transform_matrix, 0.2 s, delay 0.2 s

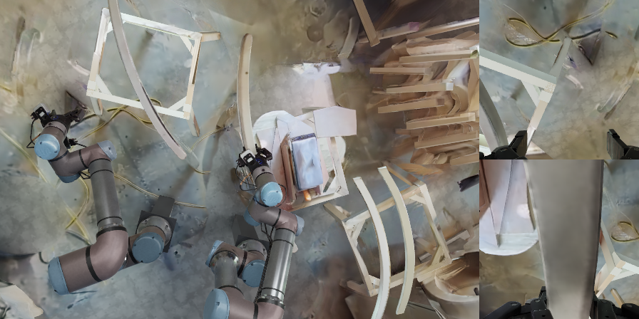R 487 -69 657, 41 29 -87, -46 88 7, 45. L 441 675 644, 38 17 -91, -42 91 0, 88. Camera 612 158 2325, -11 -12 -99, 27 -96 8
right matrix: -0.786 -0.465 0.408 0.487 -0.374 0.882 0.285 -0.069 -0.493 0.072 -0.867 0.657; gripper: 0.045
left matrix: -0.824 -0.420 0.380 0.441 -0.383 0.908 0.173 0.675 -0.417 -0.003 -0.909 0.644; gripper: 0.088

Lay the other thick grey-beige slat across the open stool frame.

right matrix: -0.767 -0.496 0.407 0.559 -0.401 0.866 0.298 0.099 -0.500 0.066 -0.863 0.608; gripper: 0.004
left matrix: -0.824 -0.421 0.380 0.441 -0.383 0.907 0.174 0.676 -0.418 -0.002 -0.909 0.644
